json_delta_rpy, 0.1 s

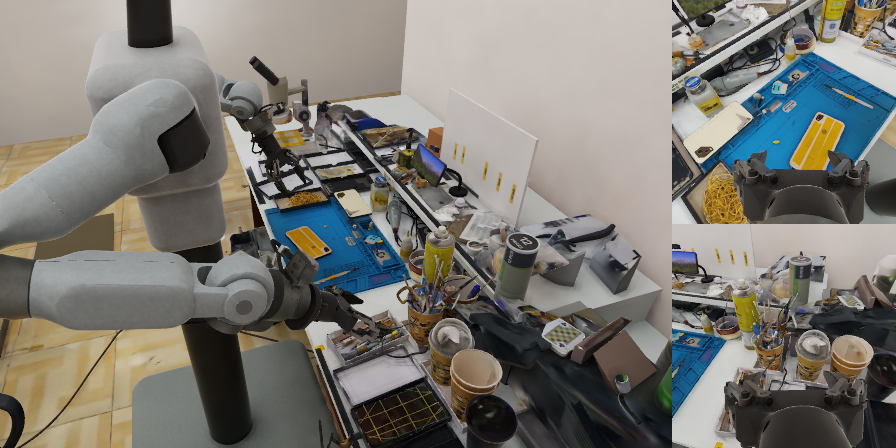R 291 -347 208, 78 19 -60, 25 -97 2, 89. L 301 252 140, 39 -42 -82, -73 -69 1, 89. Camera 21 -927 852, 26 78 -57, 95 -32 -1

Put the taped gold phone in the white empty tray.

{"left": {"position": {"x": 0.1, "y": -9.0, "z": -8.7}, "rotation": {"roll": 1.7, "pitch": 1.3, "yaw": -3.3}}}
